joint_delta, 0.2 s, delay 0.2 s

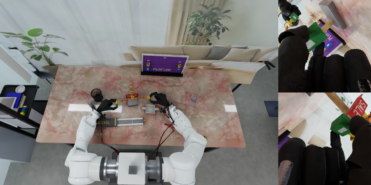R joints -55 -58 22 -48 3 -48 -28, 516 -111 127, -8 99 12, -100 -8 -1, 23, tips 2 -136 190, 11 -162 183, -26 -133 97, -14 -131 88, 7 -125 77. L joints 80 -63 -72 -61 15 -46 -6, 471 158 91, -3 -95 -31, 100 -4 1, 29, tips -44 131 192, -35 155 186, -41 124 94, -31 125 85, -12 122 85. Camera -35 -34 1326, 45 1 -89, 2 -100 0

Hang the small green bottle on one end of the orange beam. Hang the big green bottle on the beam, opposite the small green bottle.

R486513503448488548472477i500500500 L524492497455507546512471t500500500i500500500
